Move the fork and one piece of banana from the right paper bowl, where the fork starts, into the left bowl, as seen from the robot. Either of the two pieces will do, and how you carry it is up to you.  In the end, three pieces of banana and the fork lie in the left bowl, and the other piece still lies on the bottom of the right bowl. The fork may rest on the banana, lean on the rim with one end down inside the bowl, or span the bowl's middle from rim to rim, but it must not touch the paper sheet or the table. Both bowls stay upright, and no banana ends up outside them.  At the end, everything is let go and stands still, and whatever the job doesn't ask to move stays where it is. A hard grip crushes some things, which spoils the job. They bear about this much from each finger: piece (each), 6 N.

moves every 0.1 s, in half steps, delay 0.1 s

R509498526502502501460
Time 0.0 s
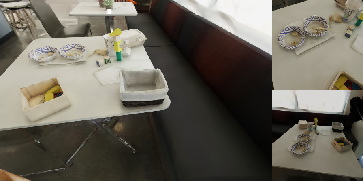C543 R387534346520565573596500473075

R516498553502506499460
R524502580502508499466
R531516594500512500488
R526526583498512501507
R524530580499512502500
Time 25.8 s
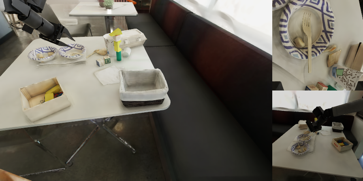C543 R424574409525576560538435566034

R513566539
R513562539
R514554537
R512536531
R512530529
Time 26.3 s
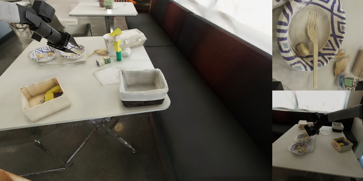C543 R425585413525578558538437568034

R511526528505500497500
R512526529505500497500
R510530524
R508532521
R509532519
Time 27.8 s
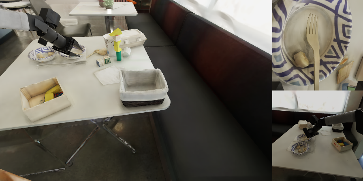C543 R427591418525577559537436568034

R505510506
R505500506
R505490506
R505490506
R503492503
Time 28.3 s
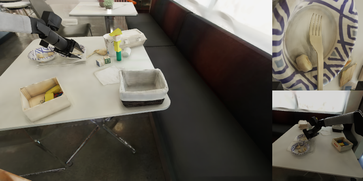C543 R427594419525577559537436568034

R502494501
R502494501
R501496498
R501496498
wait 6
R501498498500500500466
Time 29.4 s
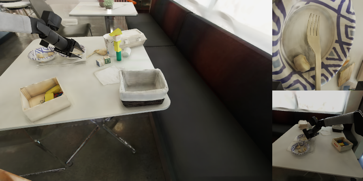C543 R427594419525576559537436567034

R501498498500500500466
R501498498500500500480
R501498498500500500495
R500498500500500500495
R498498499500500500495
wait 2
R499486502502500499495
R499474502
R500452506507500498495
R502430509511500497495
R503398511516500494495
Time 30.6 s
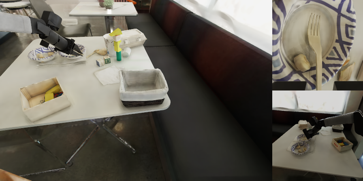C543 R427594419526576559537436567006

R502370513521500494495
R477356514523496492495
R448360514523492492495
R422396509516488494495
R399430510511484497495
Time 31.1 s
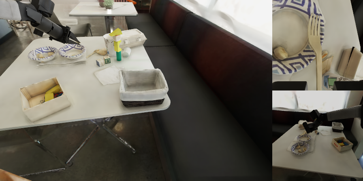C543 R427575419528570566534428561006

R384458512509480498495
R384478506504482499495
R398482499504484499495
R419474499507488498495
R438472498509490498495
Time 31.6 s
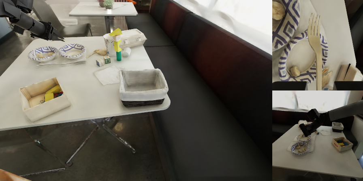C543 R407574418521570568527429565006

R452470500509492498495
R458474502509494498495
R460476503506494500495
R463476504506494500495
R469478506506496500495
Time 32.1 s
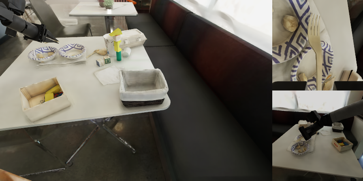C543 R401575417518570569525429566006

R474480505506496500495
R476482505504496499495
R476486503
R476488505502496501495
R476488505
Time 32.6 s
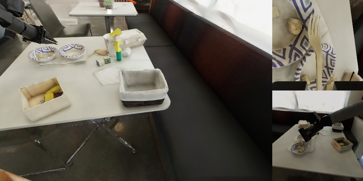C543 R399577416518571569524429566006

R477484506
R478484504
R478484504
R482484505
R489486503
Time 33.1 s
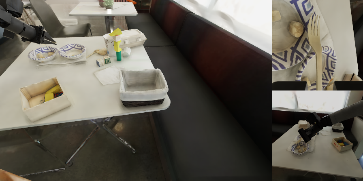C543 R397577417517571569523429567006

R498486501
R502486499
R502488499
R502492499
hold
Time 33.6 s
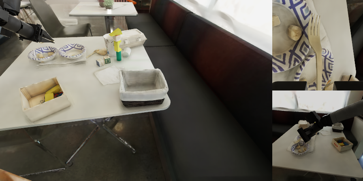C543 R396575417517570570523428566006

R502506499
R502506499
R502506499
R502506499
R502506499
R502506499
R502506499
R502504501
hold
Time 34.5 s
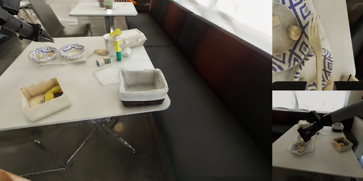C543 R396575417517570570523428566006

hold
R499504502
R500506500
R500506500
R500506500
R496520499501500504495
R494534498500500508495
R490550497500498513495
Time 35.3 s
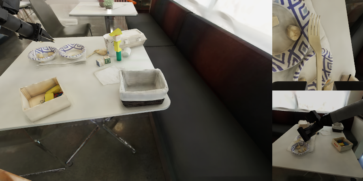C543 R396574417517570570523428566006

R488566497498498514495
R488566497498496514495
R491570495496496513495
R493576496497496512495
R493580494495498511495
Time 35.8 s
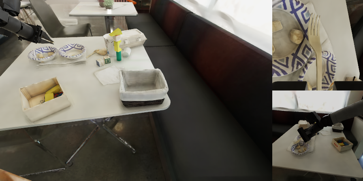C543 R395577417513570570527429565006

R495584494493498508495
R495582494493498508495
R496580493493498508495
R496572493494496507495
R496572493494496507495
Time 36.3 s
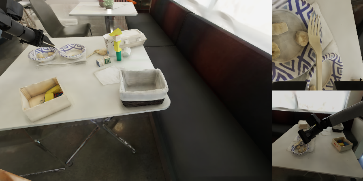C543 R394581416512571569529431566006

R498572493494496507495
R498570493494498505495
R498566491494498505495
R498562491494498505495
R498558493494498505495
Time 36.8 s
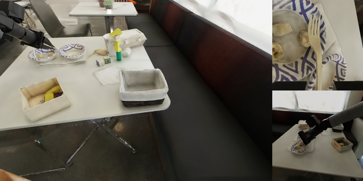C543 R394584416511572568530432567006

R500556494494498505495
R500556494494498505495
R498552491495498503495
R498536493
R498512499
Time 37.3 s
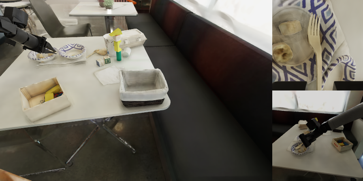C543 R394591415510574566531435569006

R500488508
R499482510
R500486506
R501488504
R501488502
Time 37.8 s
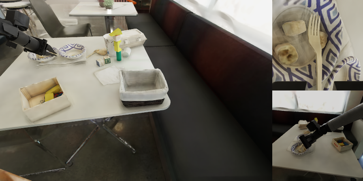C543 R394592415509574566531434569006

R499490502
R499490502
R501490502
R501490502
R501490502
R501490502
R501490502
R499490502
R499490502
R499490502
R499492502
R499492502
R500492500
R500494500
R500494500
R500496500500500500529
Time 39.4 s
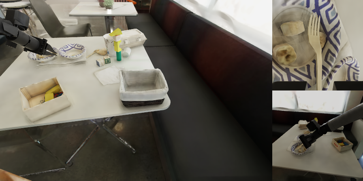C543 R394592415509574567530434569005

R501496498500500500529
R501498498500500500525
hold
hold
hold
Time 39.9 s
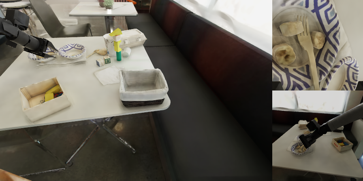C543 R394591415509574567530434569035

hold
R500486500
R499472502504500499500
R501448504508500500500
R502428509513500500500
R502408509517500499500
R502398509520500497500
R498396485511500499500
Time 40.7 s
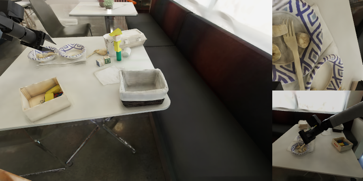C543 R394580417510569572530429564035

R495400461
R492430441491500502500
R493468433482500503500
R493512433476500503500
R491546437472500504500
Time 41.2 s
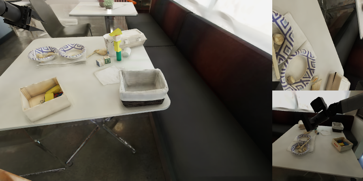C543 R393555413510561578529423556035

R494562448472500504500
R495554455474500503500
R495538461480500503500
R495530461482500503500
R495524461485500502500
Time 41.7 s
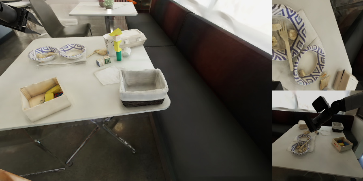C543 R393557407510568572530429563035

R496522463485500502500
R496524463485500502500
R497528468485500502500
R498532472487500502500
R497534476487500502500
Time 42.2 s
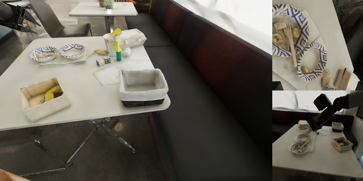C543 R392555404510570571530430565035

R497534480489500503500
R497532482489500501500
R499532483491500502500
R499532483489500501500
R498528487491500502500
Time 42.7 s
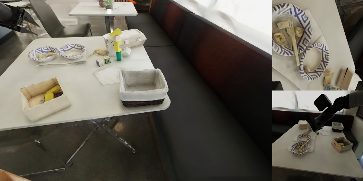C543 R392557402509572569530432567035

R500516494
R501510498
R501510498
R500508500
R500508500
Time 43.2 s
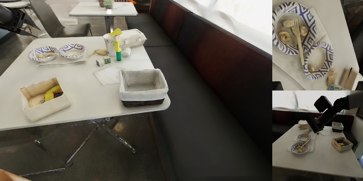C543 R392559401509573567530434568035

R500506500
R500504500
R500504500
hold
hold
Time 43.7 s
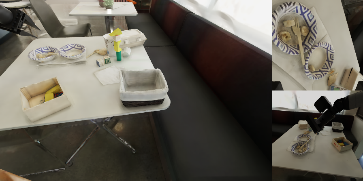C543 R392559401509574567530434569035

hold
hold
hold
hold
hold
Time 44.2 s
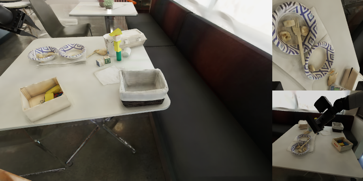C543 R392559401509574567530434569035

hold
hold
hold
hold
hold
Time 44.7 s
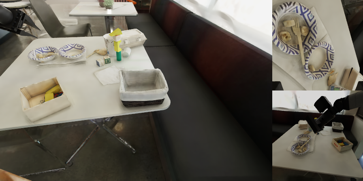C543 R392559401509574567530434569035

done
